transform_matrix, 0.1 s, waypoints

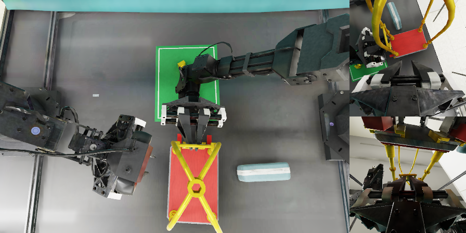R -74 -17 156, -95 -4 29, 0 -99 -13, 4. L -119 83 173, -17 -57 -81, -96 27 1, 30. Camera -134 3 680, 23 5 -97, 2 -100 -4
right matrix: -0.297 0.002 -0.955 -0.074 0.125 -0.991 -0.041 -0.017 -0.947 -0.131 0.295 0.156; gripper: 0.004
left matrix: -0.215 -0.962 -0.167 -0.119 -0.779 0.272 -0.565 0.083 0.589 0.008 -0.808 0.173; gripper: 0.030

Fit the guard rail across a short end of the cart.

right matrix: -0.285 -0.006 -0.959 -0.075 0.110 -0.994 -0.027 -0.017 -0.952 -0.113 0.283 0.150; gripper: 0.000
left matrix: -0.219 -0.961 -0.170 -0.119 -0.778 0.277 -0.564 0.083 0.589 0.009 -0.808 0.172
